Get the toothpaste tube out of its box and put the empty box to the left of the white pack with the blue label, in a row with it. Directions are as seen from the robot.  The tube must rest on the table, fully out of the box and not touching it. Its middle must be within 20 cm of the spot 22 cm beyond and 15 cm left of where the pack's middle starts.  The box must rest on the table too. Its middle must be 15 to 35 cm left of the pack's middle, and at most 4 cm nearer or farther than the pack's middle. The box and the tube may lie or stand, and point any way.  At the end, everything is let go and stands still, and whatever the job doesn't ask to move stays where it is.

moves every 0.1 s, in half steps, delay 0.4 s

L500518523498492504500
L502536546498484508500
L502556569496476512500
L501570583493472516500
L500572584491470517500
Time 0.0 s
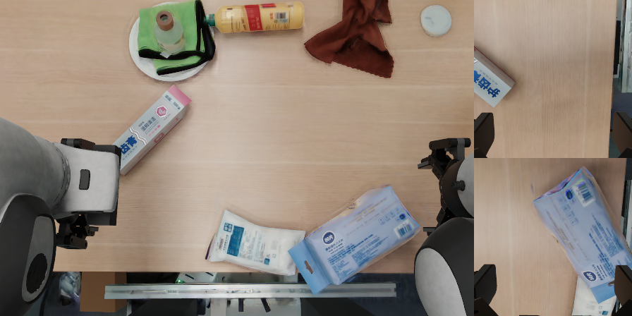C580 R571652261499600501501501400085e571569142 L447653261499600498499498400085e446568144

L499574587490470518500
L499574587490468518500
L500572584491470517500
L500574584491468517500
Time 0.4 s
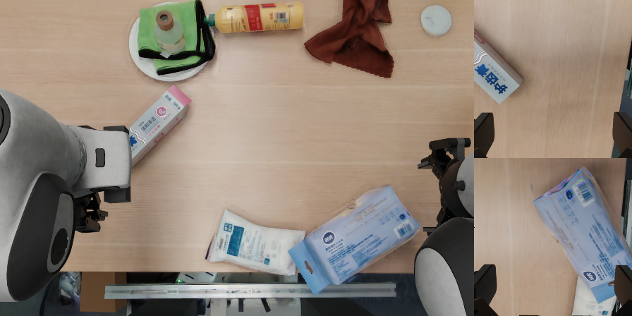C580 R571652261499600501501501400085e571569142 L448659268496600498510498400085e448565153

L500578584491466517500
L501572579493468516500
L501576579494468518500
L501580579493466519500
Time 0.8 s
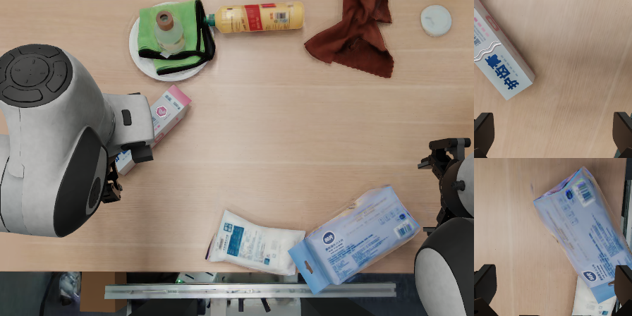C580 R571652261499600501501501400085e571569142 L448669278489599492524495403085e449561171

L502572569493470516500
L502578569493468516500
L503582566493466519500
L502572557493470516500
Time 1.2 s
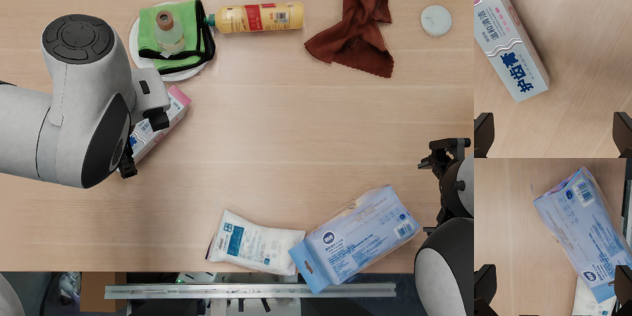C580 R571652261499600501501501400085e571569142 L448678287483598487540495408085e449562189

L502568550493472516500
L503560540492474514500
L502552534492476514500
L503542528492478514500
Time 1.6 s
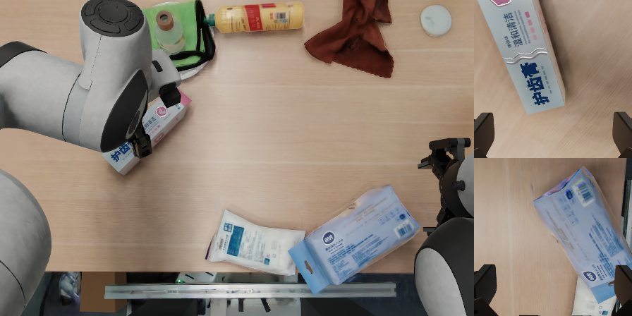C580 R571652261499600501501501400085e571569142 L448688295478596482554496416085e448565205

L502532522493484511500
L500526519493488511500
L498522515495488510500
L496522512496490512500
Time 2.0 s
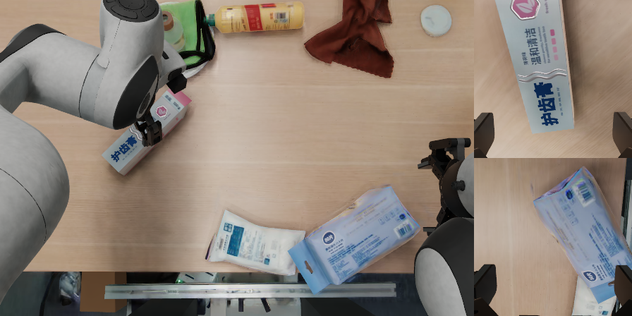C580 R571652261499600501501501400085e571569142 L448697301477594477564497423085e447570217

L496522512496490512500
L496522509495490510500
L496522509495490510500
L495518508496492509500
